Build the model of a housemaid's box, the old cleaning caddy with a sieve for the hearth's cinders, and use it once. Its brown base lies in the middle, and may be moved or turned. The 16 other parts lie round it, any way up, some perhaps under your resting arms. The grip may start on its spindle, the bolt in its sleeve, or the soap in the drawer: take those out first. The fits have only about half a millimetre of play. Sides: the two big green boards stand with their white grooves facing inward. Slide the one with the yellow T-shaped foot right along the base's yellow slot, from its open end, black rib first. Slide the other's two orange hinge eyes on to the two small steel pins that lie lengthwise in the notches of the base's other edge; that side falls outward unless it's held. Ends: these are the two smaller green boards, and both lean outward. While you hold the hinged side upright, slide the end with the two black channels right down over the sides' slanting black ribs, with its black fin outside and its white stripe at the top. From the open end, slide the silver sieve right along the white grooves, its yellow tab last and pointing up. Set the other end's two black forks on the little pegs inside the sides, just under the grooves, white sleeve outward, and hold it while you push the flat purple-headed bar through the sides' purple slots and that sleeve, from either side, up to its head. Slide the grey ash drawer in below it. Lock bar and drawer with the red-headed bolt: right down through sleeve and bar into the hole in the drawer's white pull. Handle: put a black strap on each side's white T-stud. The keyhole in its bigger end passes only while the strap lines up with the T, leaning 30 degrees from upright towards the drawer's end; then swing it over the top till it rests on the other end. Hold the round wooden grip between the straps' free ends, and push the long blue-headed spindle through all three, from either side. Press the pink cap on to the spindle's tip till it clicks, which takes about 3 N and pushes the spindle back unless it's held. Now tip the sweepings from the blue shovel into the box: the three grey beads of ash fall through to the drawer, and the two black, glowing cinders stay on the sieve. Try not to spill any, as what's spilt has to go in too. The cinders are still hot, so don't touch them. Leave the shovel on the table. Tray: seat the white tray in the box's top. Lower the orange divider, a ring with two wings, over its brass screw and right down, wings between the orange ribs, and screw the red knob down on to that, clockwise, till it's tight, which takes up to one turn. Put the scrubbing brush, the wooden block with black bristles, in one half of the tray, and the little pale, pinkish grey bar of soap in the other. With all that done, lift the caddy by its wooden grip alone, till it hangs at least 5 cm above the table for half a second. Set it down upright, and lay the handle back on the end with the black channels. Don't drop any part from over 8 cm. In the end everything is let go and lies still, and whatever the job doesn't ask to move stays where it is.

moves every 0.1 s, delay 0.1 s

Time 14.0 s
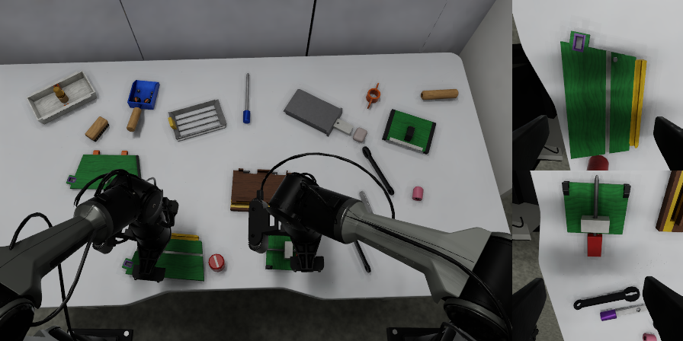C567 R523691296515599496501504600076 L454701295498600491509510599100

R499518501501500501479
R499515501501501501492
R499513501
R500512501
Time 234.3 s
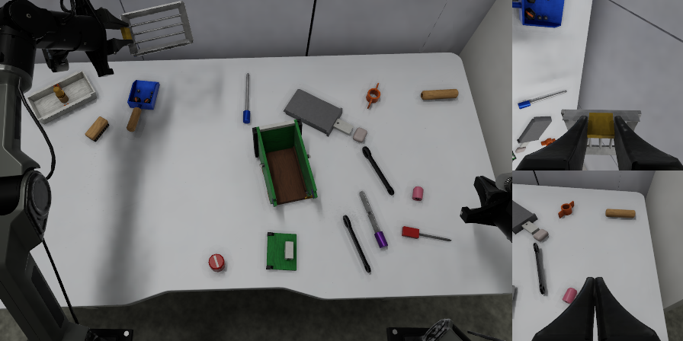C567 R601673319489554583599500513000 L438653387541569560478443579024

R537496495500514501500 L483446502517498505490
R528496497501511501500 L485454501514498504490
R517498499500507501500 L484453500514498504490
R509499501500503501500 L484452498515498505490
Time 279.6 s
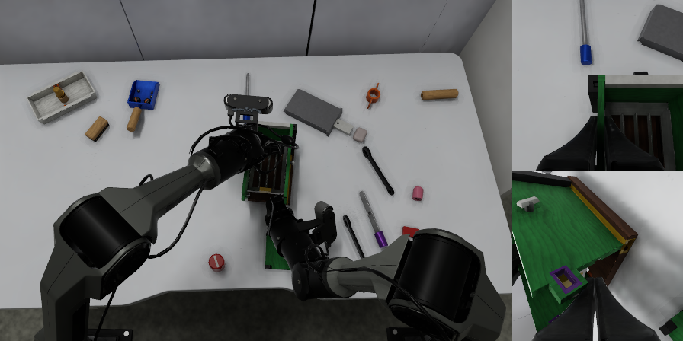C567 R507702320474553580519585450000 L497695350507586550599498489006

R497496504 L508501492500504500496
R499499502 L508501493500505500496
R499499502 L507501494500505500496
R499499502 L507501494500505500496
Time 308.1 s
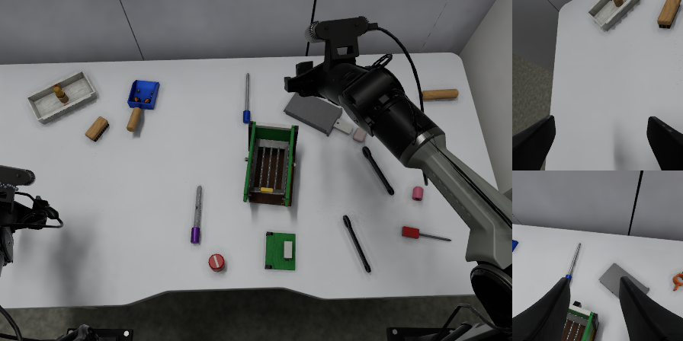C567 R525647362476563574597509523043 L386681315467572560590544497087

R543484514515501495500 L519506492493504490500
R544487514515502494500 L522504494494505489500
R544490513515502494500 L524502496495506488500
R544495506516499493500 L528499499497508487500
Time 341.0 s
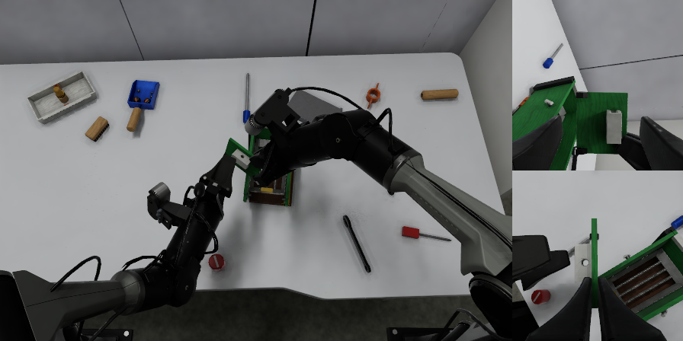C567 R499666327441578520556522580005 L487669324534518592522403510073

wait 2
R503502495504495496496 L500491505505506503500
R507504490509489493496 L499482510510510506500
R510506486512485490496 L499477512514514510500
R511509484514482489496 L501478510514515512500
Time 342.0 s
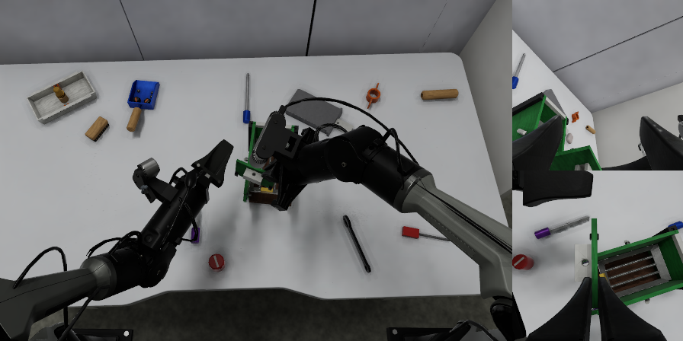C567 R505668320449583521536499593005 L485658328551504586537409482073

R509508487514482490496 L495495497512513518500
R509509487514481490496 L494498496511513518500
R507514493510486493496 L492501494511512519500
R504518499506492495496 L491504493510511520500
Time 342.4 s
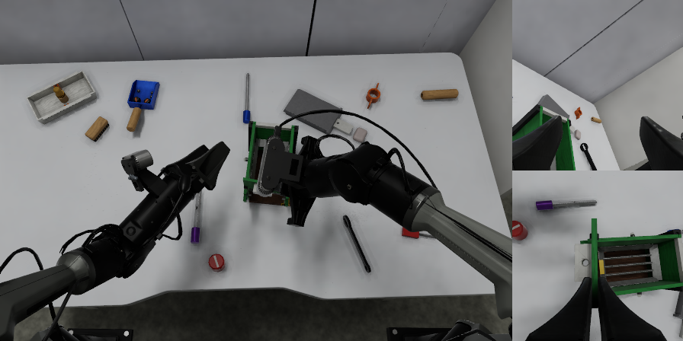C567 R509671316454586523516483597005 L483655328562502578549421463073

R501514502503496498496 L489508492509510520500
R499509502 L488510492509510521500
R499507501 L486513491508510521500
R499507501 L485515491508509522500
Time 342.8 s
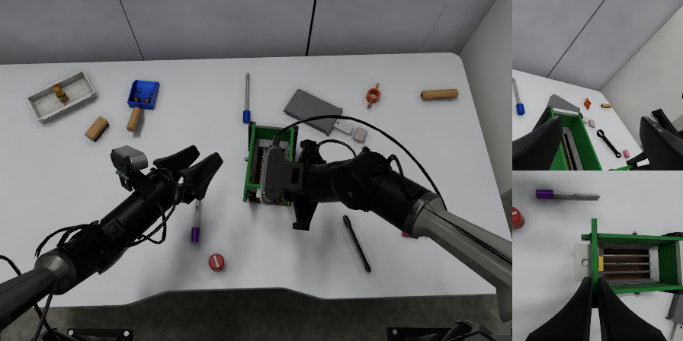C567 R510672315454586524511479597005 L479656325570507571559437449073

R499508501 L483518490507508522500
R499508501 L481520490506508523500
R499507500 L479522490505507523500
R499507500 L478524489505507524500
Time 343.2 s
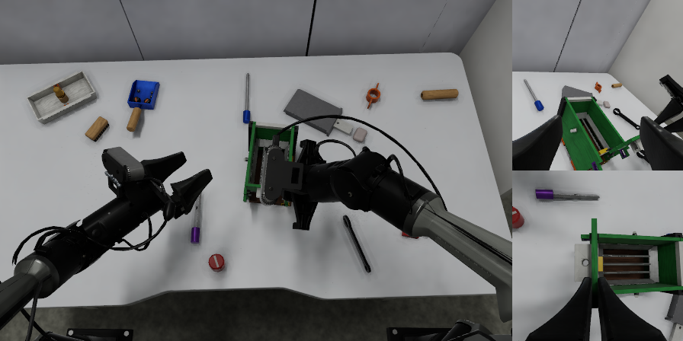C567 R510673315454586524510478597005 L474661322574518565565457437073

R499507500 L476526489504506524500
R499507500 L474527489503506524500
R499507500 L473526489502505523500
R499507501 L475524490501504521500
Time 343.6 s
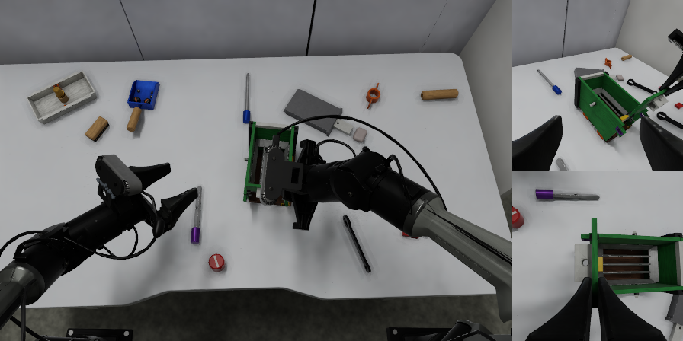C567 R510673315454586524510478597005 L467667317573533560568477430073

R500507501 L478521492501503517500
R500507501 L481518494500502514500
R499507500 L483514496499501511500
R499507500 L485512497499501510500
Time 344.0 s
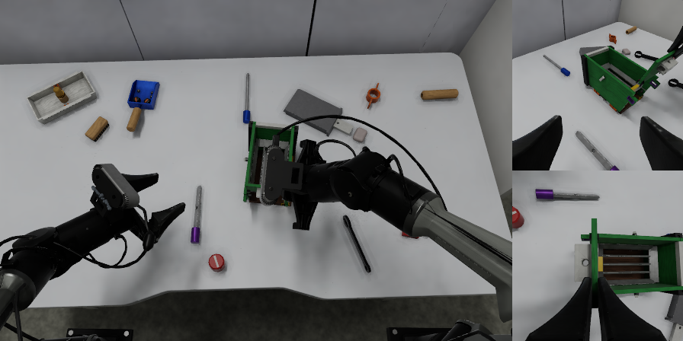C567 R510673315454586524510478597005 L461673314570544557566491426073

R499507500 L487510498499500508500
R499507500 L487509499499499507500
R499507500 L488508499499498506500
R499507500 L488508499499498506500
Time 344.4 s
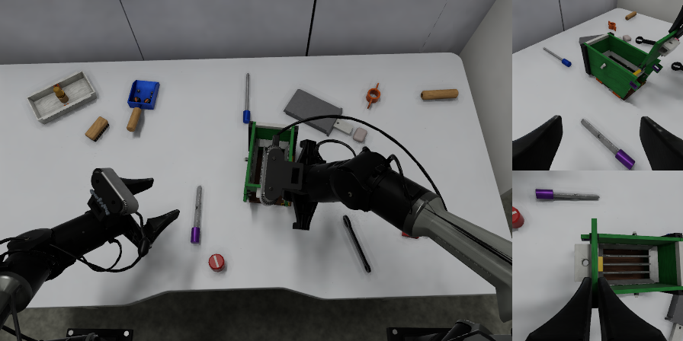C567 R510673315454586524510478597005 L459675313567549555565496424073

R499507500 L489508499499498506500
R499507501 L491506500499498504500
R500507501 L492505501499498503500
R500507500 L494504502
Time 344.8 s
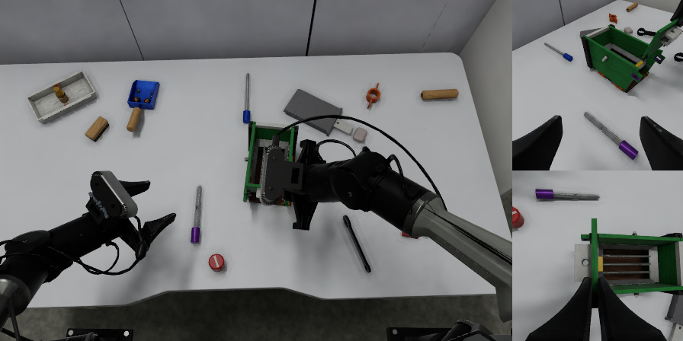C567 R510673315454586524510478597005 L457677312566552555564499423073

R499507500 L495503502
R499507500 L495503502
R499507500 L495503502
R499507500 L495503503
R499507500 L495503503
R499506501 L495503502
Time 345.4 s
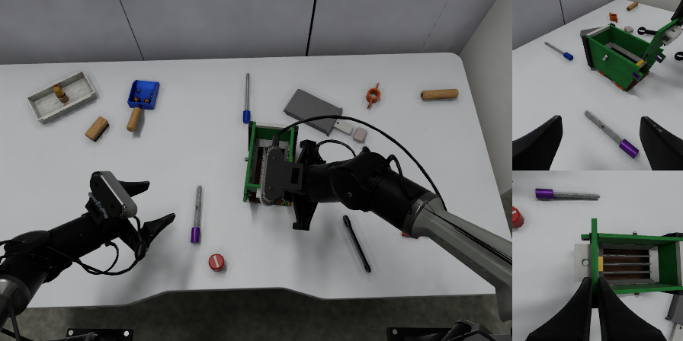C567 R510673315454586524510478597005 L457677312565552555564499423073

R500504501 L495503502
L495503503
L495503503
L495503502
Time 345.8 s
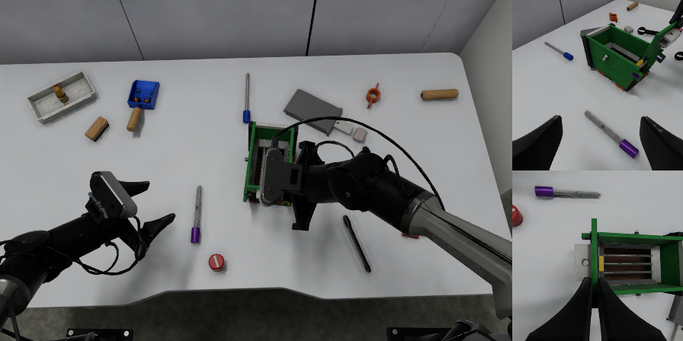C567 R509674316455586524510478597005 L457677312565552555564499423073

R500500500500500503496 L495503502
R500500500500499506496 L495503503
R501499500500499508496 L495503503
R501497501501499509496 L495503502
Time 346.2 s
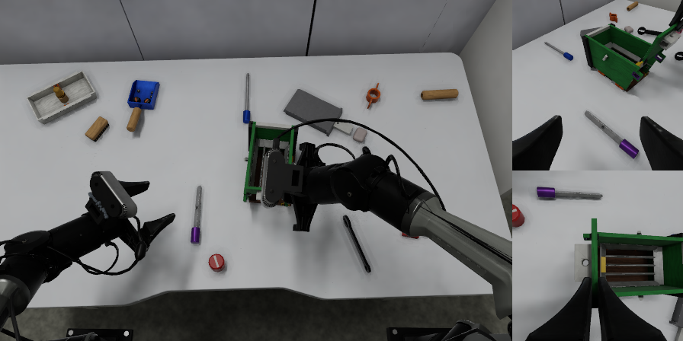C567 R510675315452585522509479597005 L457677312565552555564499423073

R501495501502499509496 L495503502
R501494501502499509496 L495503503
R501496502502499508496 L495503503
R501498502501499506496 L495503502
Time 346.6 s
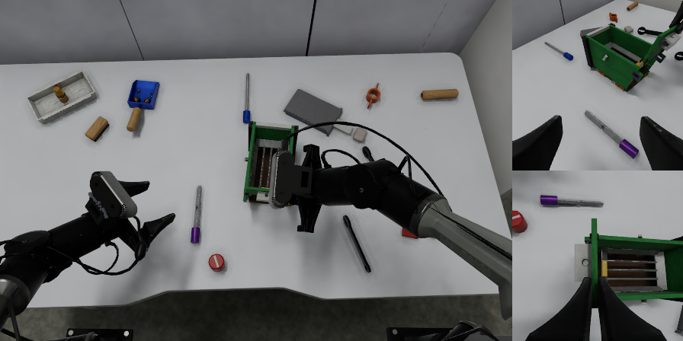C567 R510676315445580522509480598005 L457677312565552555564499423073

R501499502501500504496 L495503502
R501501502 L495503503
R501502502 L495503502
R501503502 L495503502
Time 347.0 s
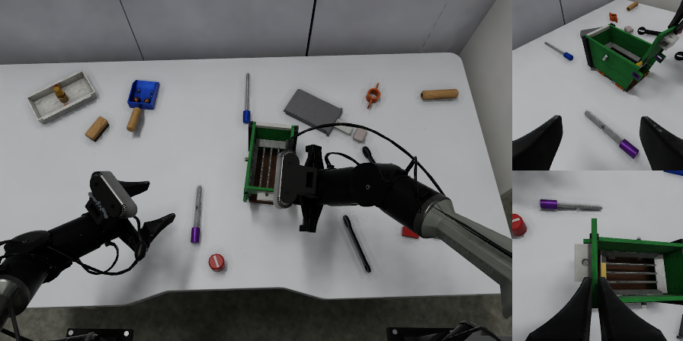C567 R510677316441578522509479597005 L457677312565552555564499423073

R503503501 L495503502
R504503501 L495503502
R504501500 L495503503
R503500499499500499496 L496502502
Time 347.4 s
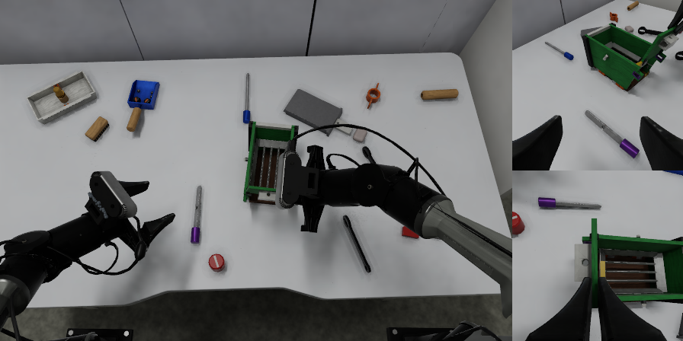C567 R511678316441578523510479597005 L456677312565553555565500424073

R501501499499501496496 L497502502
R499501499499501494496 L498501502
R497500500499501492496 L498501502
R496501500498501492496 L498501502
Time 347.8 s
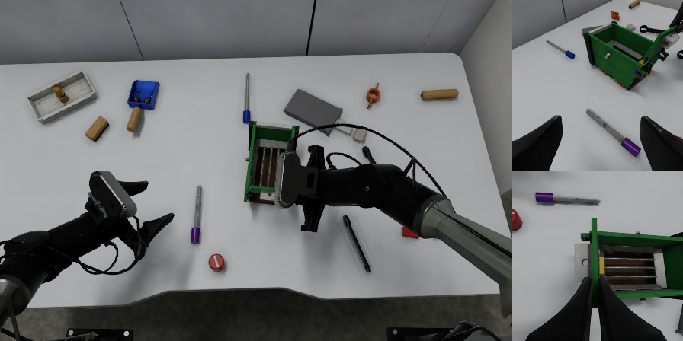C567 R511678316445580523511479597005 L456677312564553555565500424073

R496501499498501491496 L498501501
R496501499498502492496 L498501501
R496502499498501494496 L498501502
R496502500499501497496 L498501501
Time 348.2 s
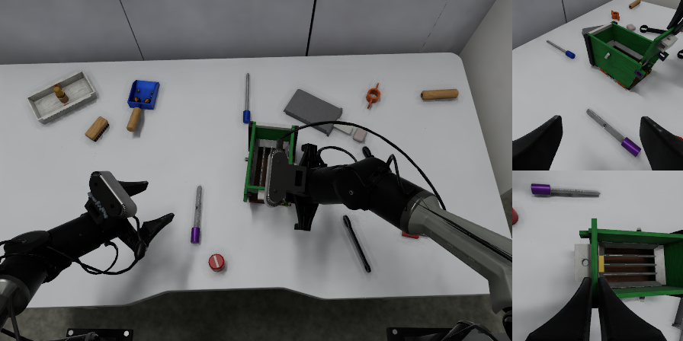C567 R510679317452585524510479597005 L456677312564553555565500424073

R498501499 L498501501
R498499499 L498501501
R498498499 L498501501
R498498499 L498501501
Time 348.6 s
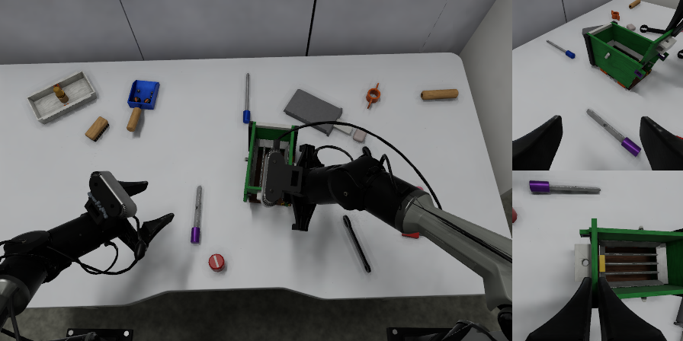C567 R510679317454586523511479597005 L456677312564553555565500424073

R498498499 L499501501
R498498500
R499498500
R499498500
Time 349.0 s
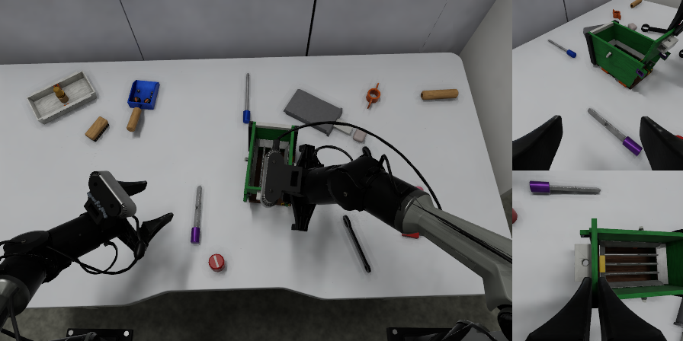C567 R510679317454585523511479597005 L455678312564554555565500424073

hold
hold
hold
hold
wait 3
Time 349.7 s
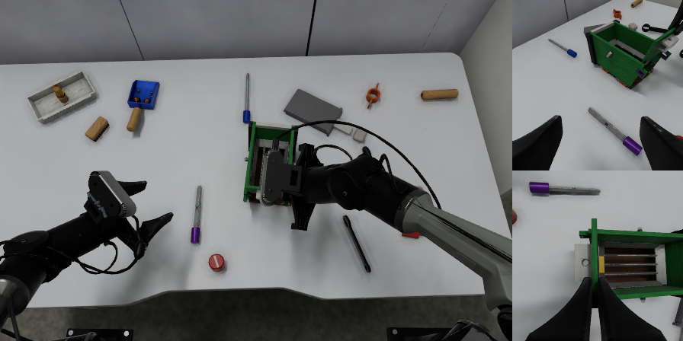C567 R509679317454585523511479597005 L455678312564554555566500425073

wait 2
R501506501
R501512503
R502517504
R502519505
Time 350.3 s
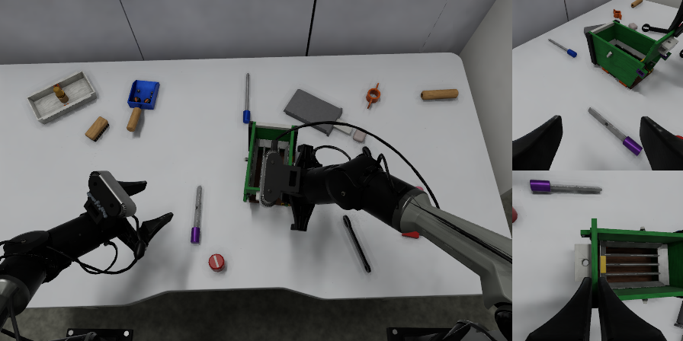C567 R509681317454586522510480597005 L455678312564554555566500425073

R502519505
R502518506
R502513505
R502511505
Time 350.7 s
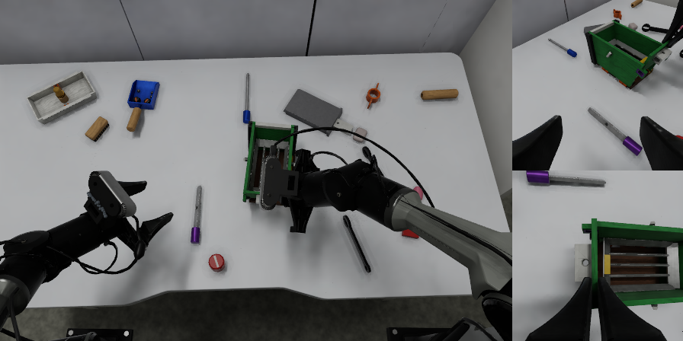C567 R509686317454586522509480598005 L455678312564554555566500425073

R502510505
R502511505
R502510505
R503510505
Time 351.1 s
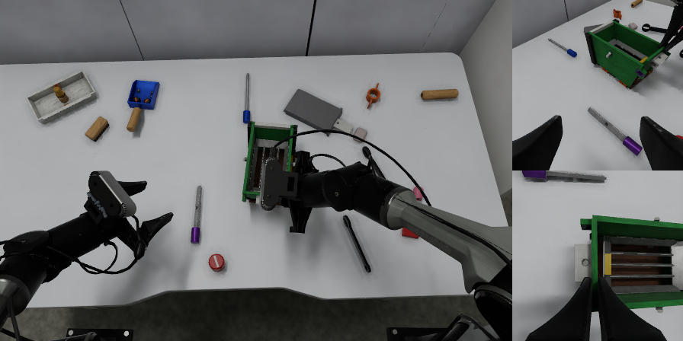C567 R509689318454586522509480598005 L455678312564554555566500425073

R503509505
R502509504
R503508504
R503507503
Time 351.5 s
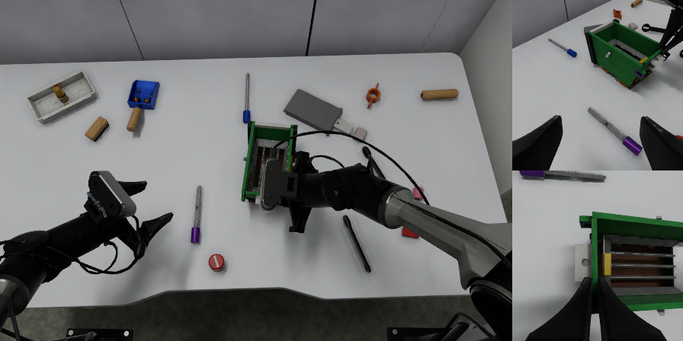C567 R509691319453586522508479597005 L455678312564554555566500425073

R504507503
R504507503
R504507502
R504507503
R504507503
R504507503
R504507502
R504507503
R504507502
R504507503
R504507503
R501508503499504498496
R498508503499505497496
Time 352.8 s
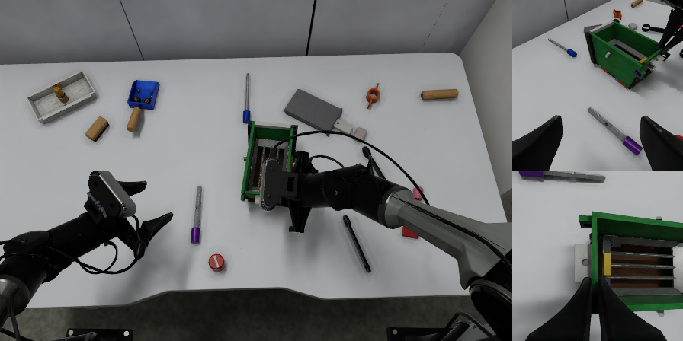C567 R509691319453585522509479597005 L455678312564554555566500425073

R499508503499505497496
R499506501499503498496
R500504501
R501504501
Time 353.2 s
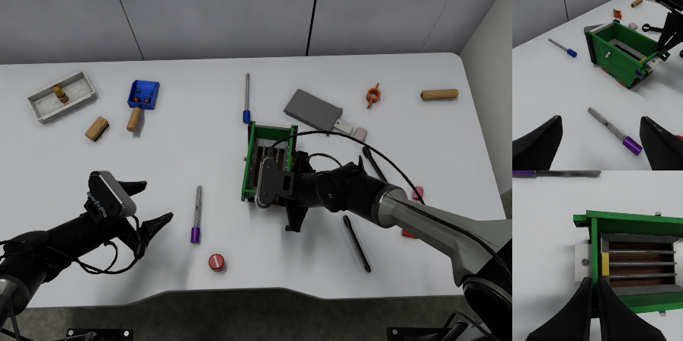C567 R509692320456587523512480597005 L455678312564554555566500425073

R500504501
R501504501
R501504501
R501504500
R501504501
R501504501
R501504501
R501504501
R501504501
R501503501
R501503501 L504506507495495500470
R501503501 L509512513490489499470
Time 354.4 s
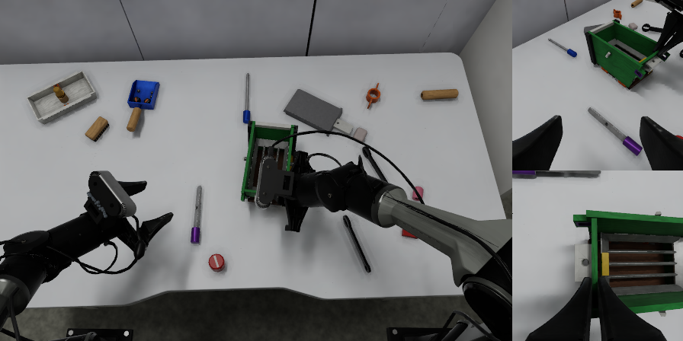C567 R509692320456587523513480597005 L456678312563554555566499425067

R501503500 L512516516487485500483
R501503500 L512516517486483500500
R501503500 L513517514486482501500
R501503500 L514518510486482502500
